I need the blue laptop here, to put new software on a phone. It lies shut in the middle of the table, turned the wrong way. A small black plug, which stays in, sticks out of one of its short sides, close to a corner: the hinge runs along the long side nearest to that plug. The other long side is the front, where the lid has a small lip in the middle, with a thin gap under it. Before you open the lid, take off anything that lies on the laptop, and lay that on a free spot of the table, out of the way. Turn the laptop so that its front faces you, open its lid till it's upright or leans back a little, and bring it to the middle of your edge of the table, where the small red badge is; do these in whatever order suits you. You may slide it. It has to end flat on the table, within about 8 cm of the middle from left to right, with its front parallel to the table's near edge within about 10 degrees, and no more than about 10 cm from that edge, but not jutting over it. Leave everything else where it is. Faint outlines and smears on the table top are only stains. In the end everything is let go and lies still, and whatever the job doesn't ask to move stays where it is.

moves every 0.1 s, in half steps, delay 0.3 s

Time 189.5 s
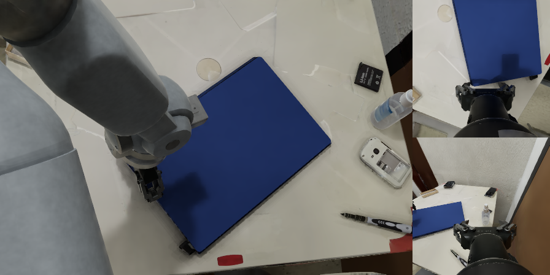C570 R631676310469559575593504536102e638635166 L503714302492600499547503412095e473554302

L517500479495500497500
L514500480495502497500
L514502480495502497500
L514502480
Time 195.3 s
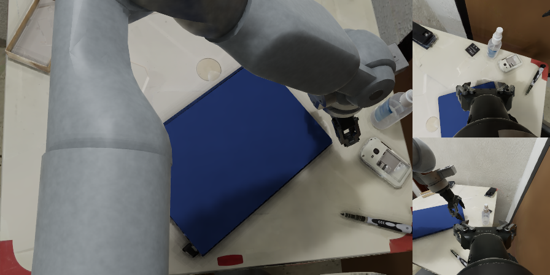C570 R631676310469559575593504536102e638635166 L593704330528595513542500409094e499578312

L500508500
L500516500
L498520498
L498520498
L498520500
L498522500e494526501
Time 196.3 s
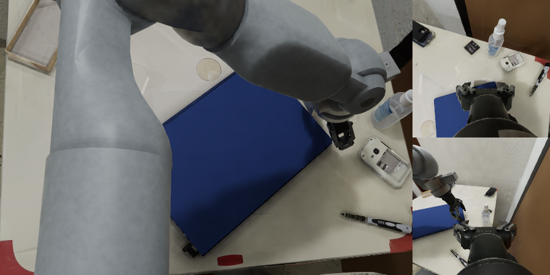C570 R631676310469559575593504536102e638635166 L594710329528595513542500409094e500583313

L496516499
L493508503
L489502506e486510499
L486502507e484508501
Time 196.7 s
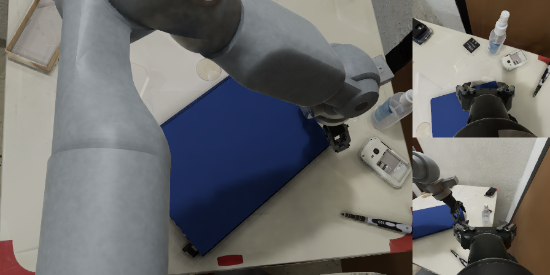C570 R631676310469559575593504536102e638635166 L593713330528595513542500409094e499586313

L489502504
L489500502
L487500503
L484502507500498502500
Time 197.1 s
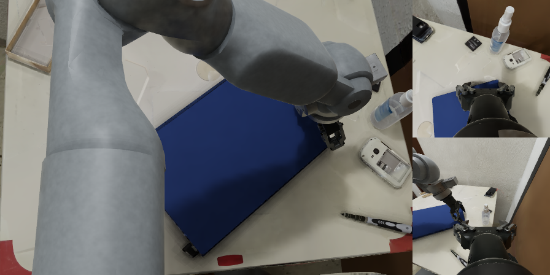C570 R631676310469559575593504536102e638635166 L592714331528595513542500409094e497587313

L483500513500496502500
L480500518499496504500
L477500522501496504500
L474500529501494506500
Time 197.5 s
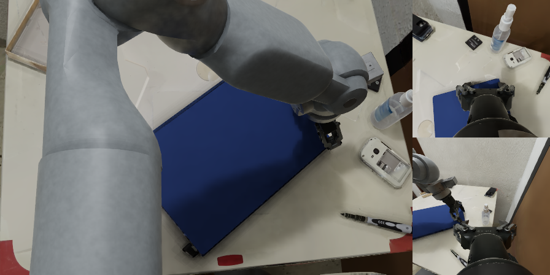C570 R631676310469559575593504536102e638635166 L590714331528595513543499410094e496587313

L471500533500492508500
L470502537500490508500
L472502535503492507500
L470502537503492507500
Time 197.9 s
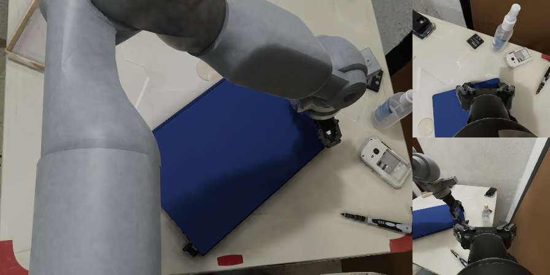C570 R631676310469559575593504536102e638635166 L589714332527596511545498411094e496587313

L469502534503492507500
L468502538503490507500
L466502538503490507500e502484500
L466502538503492505500e500484500
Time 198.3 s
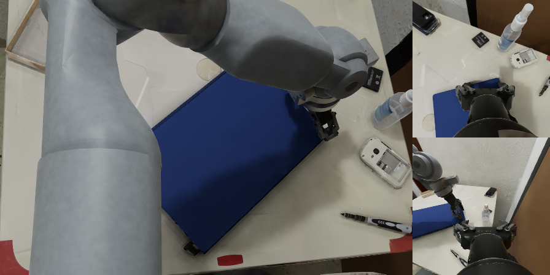C570 R631676310469559575593504536102e638635166 L587714334525596511548497412095e496587313

L466502538505492505500
L467502534503492505500
L464502538503492505500
L461502539503490505500
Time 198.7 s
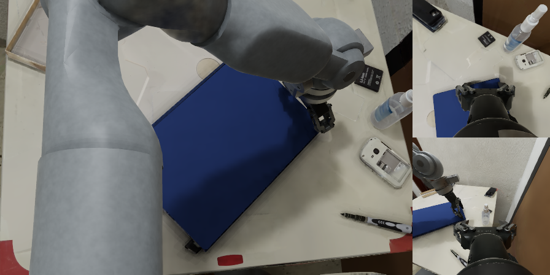C570 R631676310469559575593504536102e638635166 L584714337523597511552497415095e497585313

L465502534503492505500
L465502534505492505500
L464502536505490505500
L462502535503490505500
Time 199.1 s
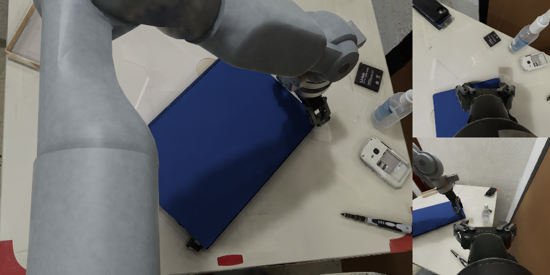C570 R631676310469559575593504536102e638635166 L582714341522597512556497417095e495585312

L465502532503492505500
L465502532503492505500
L465502530503492505500
L461502533503490505500
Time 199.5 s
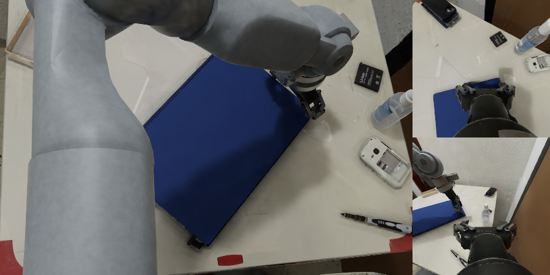C570 R631676310469559575593504536102e638635166 L579714344521597513560498420095e493585312

L461502531503490505500
L461504531504492503500e494488499
L463504529503492505500e496486499
L459504530503492507500
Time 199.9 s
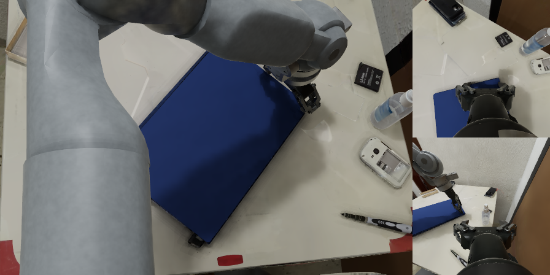C570 R631676310469559575593504536102e638635166 L576714347521597514564498423095e492585312

L461502529503492505500
L459502530503492505500
L460502529503492505500
L462504527503492505500
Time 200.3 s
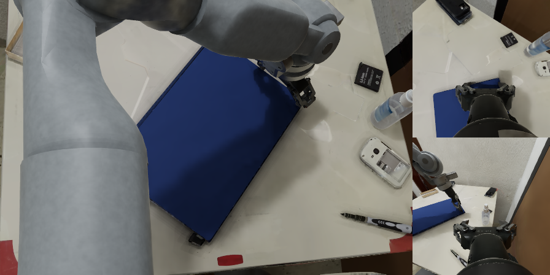C570 R631676310469559575593504536102e638635166 L574714349520597515567497425095e492584312

L460504529503490505500
L460504529501490504500
L458504528503490505500
L458504528503492505500
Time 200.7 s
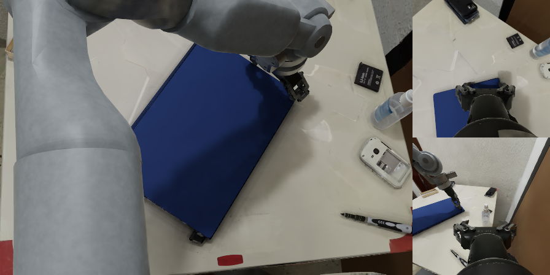C570 R631676310469559575593504536102e638635166 L570714351520597516570498428095e489584312

L461504523501492504500
L461504523501492506500
L458504524501492506500
L459504522501492506500
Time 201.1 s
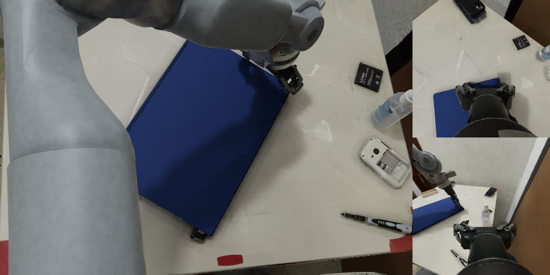C570 R631676310469559575593504536102e638635166 L567714354519597517573497432096e487584312

L454504523501490506500
L455504521501492506500
L457506522501492506500e498488500
L457504520501492506500e500488500
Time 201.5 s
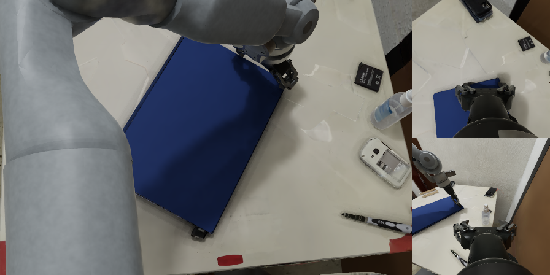C570 R631676310469559575593504536102e638635166 L564714356518597517576497435096e486584312

L455504521500492508500
L453506521498492508500
L453506521499492506500
L453506521501492506500
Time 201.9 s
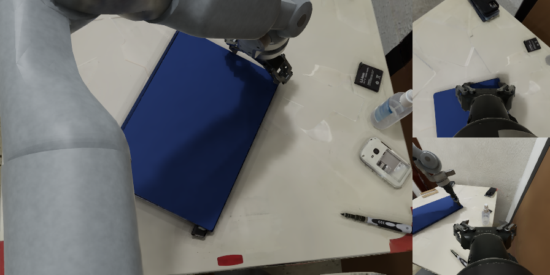C570 R631676310469559575593504536102e638635166 L561714358517597517579497439096e486582311

L455504519500492508500
L458504518498492508500
L456504518499492506500
L456504518501492506500
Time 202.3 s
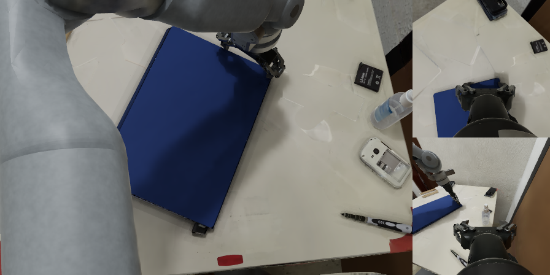C570 R631676310469559575593504536102e638635166 L557714361515598516582497443096e485582311

L456504518501490506500e498490500
L456504516499492506500e500490500
L454506515498492508500
L454504515498492508500
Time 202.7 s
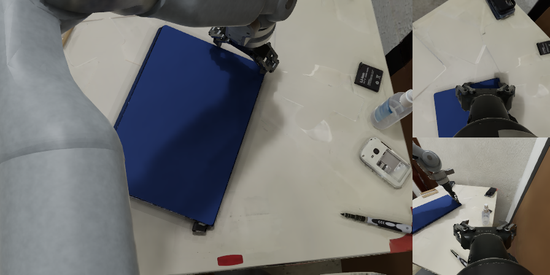C570 R631676310469559575593504536102e638635166 L553714362513598516584497447096e484582311

L452504515498492508500
L454504515499492506500
L454506515499492506500
L454504513499492506500
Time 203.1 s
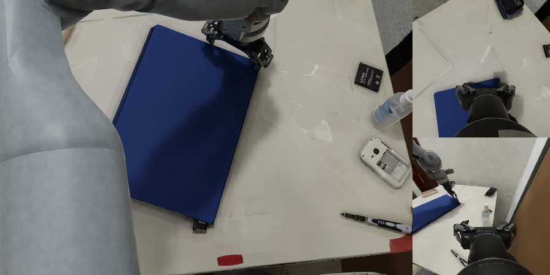C570 R631676310469559575593504536102e638635166 L549714364511598514587497451096e484581311

L453504513498492508500
L454504513498492508500
L455504511499492506500
L453506511499492506500e498490500
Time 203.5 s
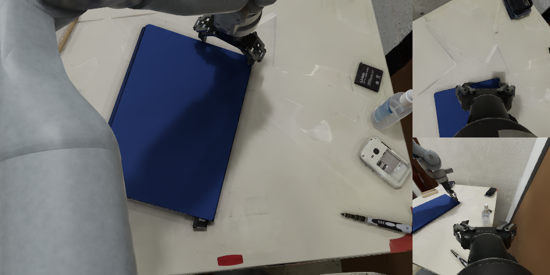C570 R631676310469559575593504536102e638635166 L545714365510599513589497455096e483581311

L453506511499492506500e498490500
L453506511498494508500
L453504511498494508500
L451504510499492506500
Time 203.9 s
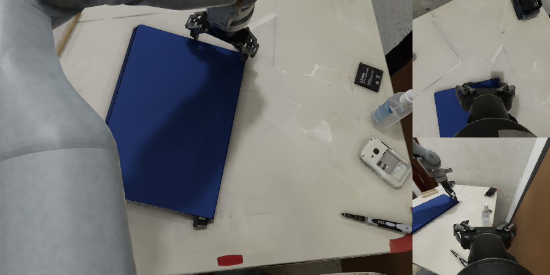C570 R631676310469559575593504536102e638635166 L542714366509599512591497459096e482581311

L453504509499492506500
L455504509499492506500
L455504509499492506500
L451504508498492508500
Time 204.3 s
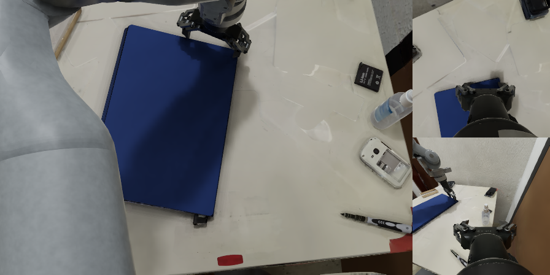C570 R631676310469559575593504536102e638635166 L538714368508599511593497463095e482580311

L456504505499492506500
L454506505499494506500
L458506504497494505500
L463504503497496505500
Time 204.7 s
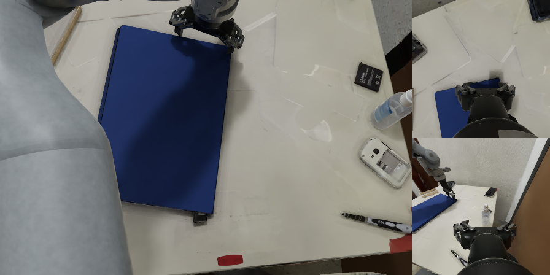C570 R631676310469559575593504536102e638635166 L534714369507599511594497467095e480580310

L469506504499496506500
L467506503499496506500
L465506503499496506500
L463506503499496506500
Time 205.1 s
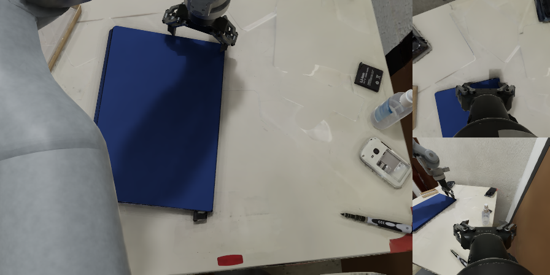C570 R631676310469559575593504536102e638635166 L531714369506599509595497470095e479580310

L463506503499496506500
L467506501499498506500
L473506501
L473506501
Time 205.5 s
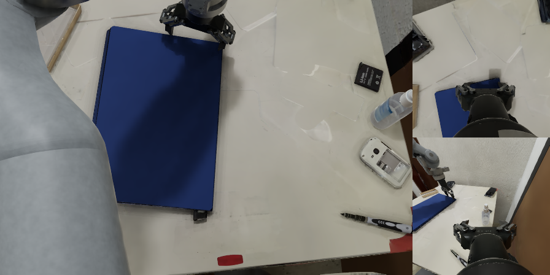C570 R631676310469559575593504536102e638635166 L530714369506599509596497472095e479580310

L473506501
L473506501
L473506501
L473506501
L473506501
L489498504500500502500
L503490505
L507468507
L509446508
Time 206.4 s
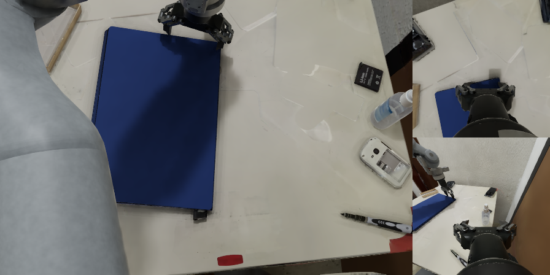C570 R631676310469559575593504536102e638635166 L529713370505599508596497472095e479580310

L504434501e511434494
L495438487499500504500e520426492
L487464475497500505500
L486486469
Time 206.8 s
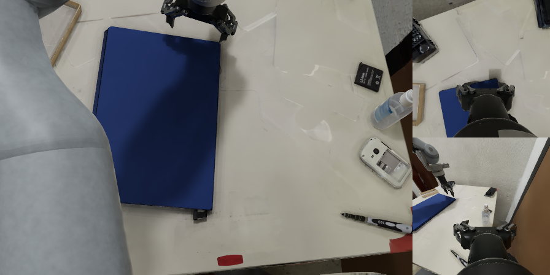C570 R631676310469559575593504536102e638635166 L530708371504600508596498473094e480576310

L476500448496502501500e449498488
L468500436e434500483
L479500443496502499500
L483500435494502501500
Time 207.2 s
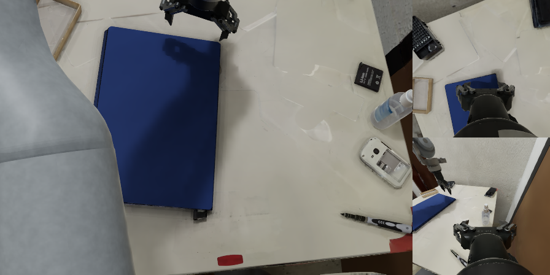C570 R631676310469559575593504536102e638635166 L527700366502600508596500473094e480565308

L474496438
L465500430496502501500e451488478
L481500453e472496486
L485498454496502501500
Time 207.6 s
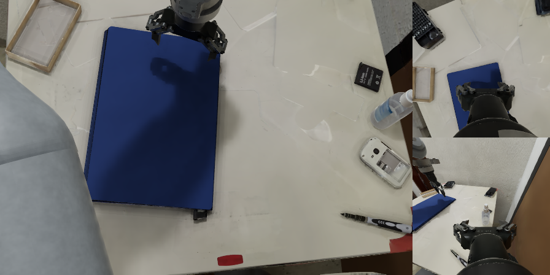C570 R631676310469559575593504536102e638635166 L522700355502600505596500472094e471564305

L477496444
L465500430496500501500
L481502453
L482500456496502501500
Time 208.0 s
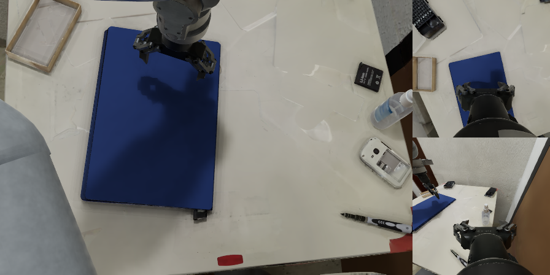C570 R631676310469559575593504536102e638635166 L517700345501600503596500471094e464562301

L472498445
L465500430496502501500
L481500453
L482498456496502501500
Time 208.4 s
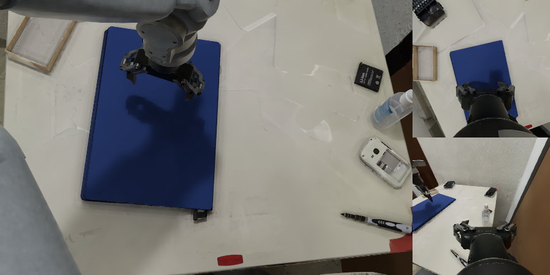C570 R631676310469559575593504536102e638635166 L512700334500600501596500471094e458560298

L472496445
L467500430496500501500
L483500454e493482486
L482498458496502501500e495480487
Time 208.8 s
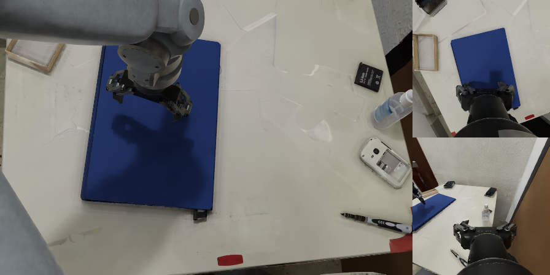C570 R631676310469559575593504536102e638635166 L506700324499600499595500470094e453558294

L472496445
L468500428496502501500
L483500454
L482498456496500499500
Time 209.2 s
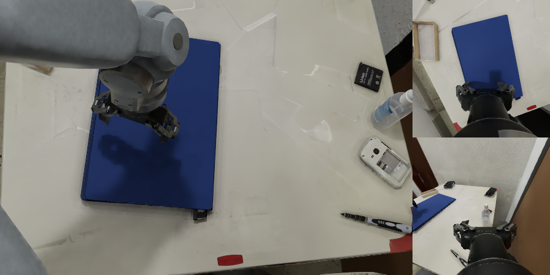C570 R631676310469559575593504536102e638635166 L502700316499600497595500470094e450555290

L472498445496500499500e484482476
L469500432e485480474
L482498458
L485500462496502501500
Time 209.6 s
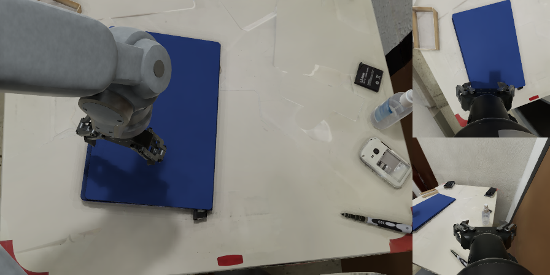C570 R631676310469559575593504536102e638635166 L496700304498600494595500469094e444554285

L485500464
L483502462
L488500469e503486495
L492500478e514482503
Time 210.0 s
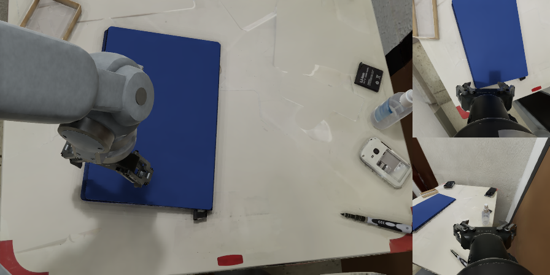C570 R631676310469559575593504536102e638635166 L492700295498600492595500468094e442552281

L493504484498500502500
L495508487
L496510489
L494510489
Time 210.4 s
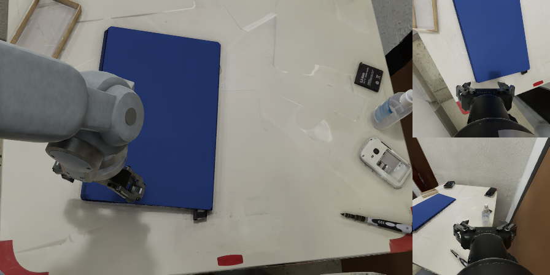C570 R631676310469559575593504536102e638635166 L489701290498600492595500468094e441550280

L494508489e513494509
L496508489e518492512
L496506489
L497504493
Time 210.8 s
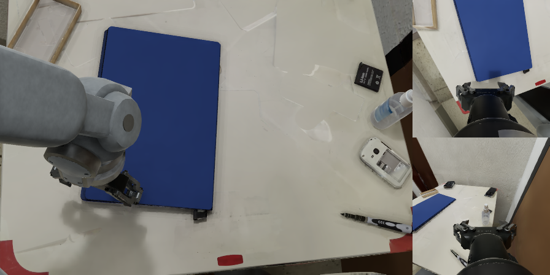C570 R631676310469559575593504536102e638635166 L488702289497600491595500468094e442551280

L499502494
hold
hold
hold
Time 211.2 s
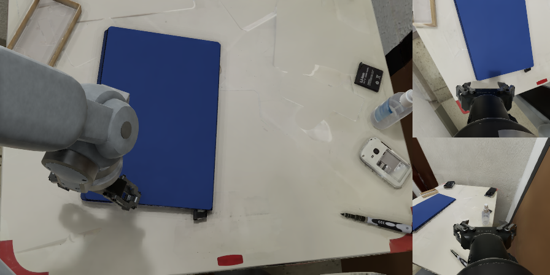C570 R631676310469559575593504536102e638635166 L488703287497600491595500469094e444550282

L500508498
L502516498
L502518502
L503518505
L503520505
L501520504
